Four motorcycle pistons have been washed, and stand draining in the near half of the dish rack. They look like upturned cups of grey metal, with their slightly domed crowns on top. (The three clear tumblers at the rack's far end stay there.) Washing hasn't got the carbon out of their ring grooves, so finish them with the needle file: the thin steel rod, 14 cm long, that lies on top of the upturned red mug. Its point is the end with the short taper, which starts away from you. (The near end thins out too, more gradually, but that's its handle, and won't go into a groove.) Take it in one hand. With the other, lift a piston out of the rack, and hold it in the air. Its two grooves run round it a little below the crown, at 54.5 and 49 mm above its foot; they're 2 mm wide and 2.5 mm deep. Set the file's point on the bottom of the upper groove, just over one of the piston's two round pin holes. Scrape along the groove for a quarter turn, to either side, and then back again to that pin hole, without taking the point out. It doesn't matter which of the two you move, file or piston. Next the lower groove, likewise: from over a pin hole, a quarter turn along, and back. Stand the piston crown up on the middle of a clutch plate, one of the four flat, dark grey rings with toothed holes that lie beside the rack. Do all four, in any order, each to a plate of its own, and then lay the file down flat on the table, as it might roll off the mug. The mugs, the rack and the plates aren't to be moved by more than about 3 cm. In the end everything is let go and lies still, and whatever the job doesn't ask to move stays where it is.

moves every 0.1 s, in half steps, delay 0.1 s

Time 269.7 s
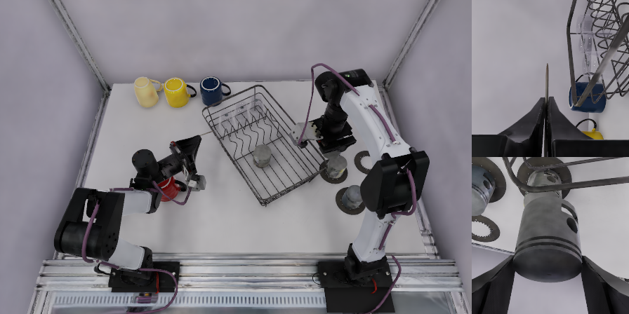C559 R569696375501600497466503594058 L466693382581503558506599487002

R577498511504542500490 L444498521502482499500
R577510516504544498490 L441498520502482499500
R569518513502540499490 L446498518502484499499
R573530520502542499490 L466498511502490499499
R576536523504544498490 L488498503
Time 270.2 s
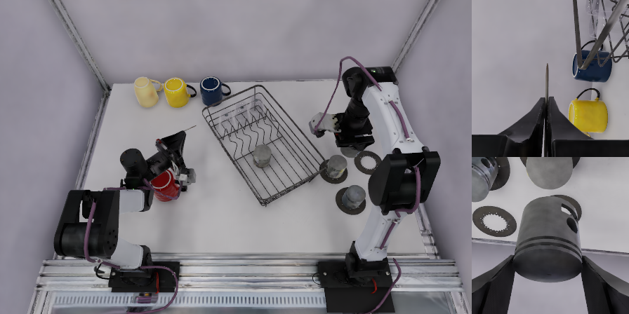C559 R584697377500600497489503599058 L454693386573503568508599488002

R569532522504540498490
R574536524504542498490
R576538523502544499490
R569534522504540498490
R570540523505544498490
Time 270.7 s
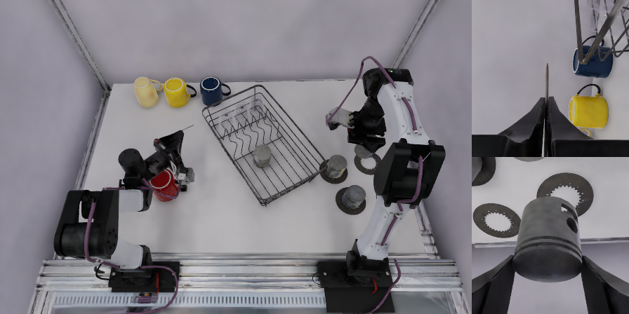C559 R597703379499600496513504599058 L453693386573503569508599488002

R564546521505544498490
R556544521505540498490
R540550515505536498490
R523550512505530496490
R510548507503524497490 L502506499
